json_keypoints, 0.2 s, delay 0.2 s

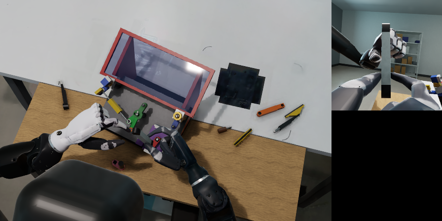R 356 26 244, -17 96 23, 98 15 10, 12, tips 1 93 167, 1 130 179, -12 97 120, -32 101 120, -51 103 119. L 336 73 277, 15 -93 -35, 55 -21 81, 32, tips -13 108 156, -14 162 161, 5 116 106, 20 117 104, 41 119 105. Camera -16 -147 1315, 39 13 -91, 31 -95 0
{"right": {"points": [376.0, -88.6, 216.2, 340.1, 23.9, 242.7, 371.2, 28.6, 246.0], "thumb": [1.1, 93.3, 166.7], "index": [1.3, 129.9, 179.1], "middle": [-12.0, 96.7, 120.1], "ring": [-32.1, 100.7, 119.6], "little": [-50.7, 103.5, 118.7]}, "left": {"points": [317.6, 184.2, 318.6, 350.3, 67.6, 298.0, 321.4, 78.7, 255.9], "thumb": [-13.2, 107.8, 156.2], "index": [-13.9, 162.4, 161.4], "middle": [4.7, 115.9, 106.3], "ring": [20.1, 116.5, 103.6], "little": [41.1, 119.4, 104.5]}}

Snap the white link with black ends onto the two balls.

{"right": {"points": [379.5, -112.9, 210.5, 359.0, 2.0, 240.1, 378.5, 4.7, 236.6], "thumb": [1.1, 93.0, 166.8], "index": [1.3, 130.0, 179.1]}, "left": {"points": [319.9, 153.4, 358.4, 353.1, 45.0, 309.2, 325.9, 72.4, 265.3], "thumb": [-13.2, 107.9, 156.2], "index": [-13.8, 161.5, 161.4]}}
